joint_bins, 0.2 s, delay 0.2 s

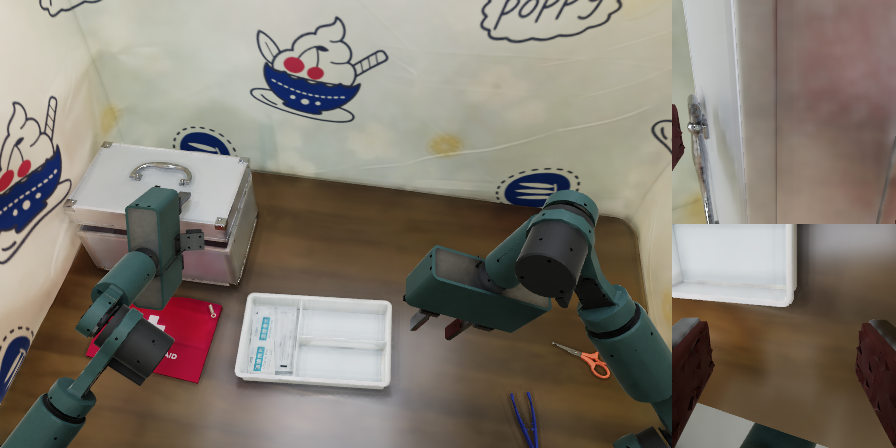R joints 149 -93 53 87 54 -114 -115, 426 -163 184, 2 35 -94, -6 -94 -35, 43. L joints 56 100 -55 -82 19 64 56, 607 211 162, 86 -10 -50, -50 5 -86, 60. Camera 63 -44 924, 58 2 -82, 4 -100 0

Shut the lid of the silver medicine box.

128 128 128 128 128 128 128 126 131 128 129 120 129 133 129 177
